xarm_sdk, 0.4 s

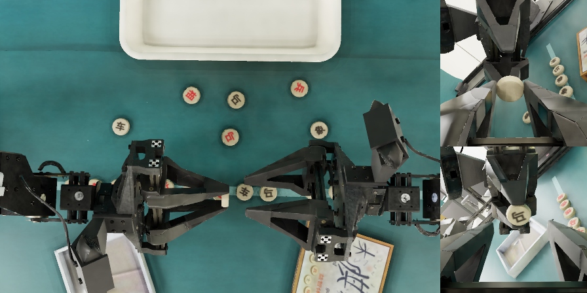R -26 -38 139, 1 100 -2, 70 -2 -71, 45. L -32 10 139, 0 -100 -1, -69 1 -72, 22. Camera -10 2 863, 5 1 -100, 2 -100 -1
right.set_servo_cartesian([-26.0, -37.6, 138.9, -91.4, -44.8, 0.6])
right.set_gripper_position(625)
left.set_servo_cartesian([-32.3, 9.9, 138.9, -90.8, -43.7, -179.5])
left.set_gripper_position(302)

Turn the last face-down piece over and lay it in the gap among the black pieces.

right.set_servo_cartesian([-28.5, -18.2, 141.9, -90.5, -45.1, 0.0])
right.set_gripper_position(626)
left.set_servo_cartesian([-33.1, 6.7, 143.8, -89.1, -44.5, -180.7])
left.set_gripper_position(147)
